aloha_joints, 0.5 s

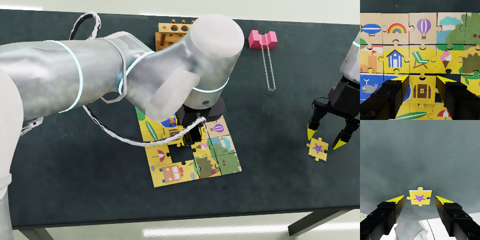R joints 26 -41 -30 96 -8 11 37, 543 -343 27, -46 20 -86, -40 -92 0, 64. L joints -18 -58 12 87 45 36 34, 571 45 15, 1 0 -100, -98 -18 -1, 50. Camera 145 206 850, 48 -16 -86, -7 -99 15
[-0.322, -1.017, 0.210, 1.522, 0.791, 0.622, 0.599, 0.60, 0.456, -0.711, -0.532, 1.671, -0.137, 0.184, 0.652, 0.76]

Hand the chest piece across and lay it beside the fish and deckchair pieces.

[-0.322, -1.017, 0.210, 1.522, 0.791, 0.622, 0.599, 0.77, 0.456, -0.711, -0.532, 1.671, -0.137, 0.184, 0.652, 0.77]
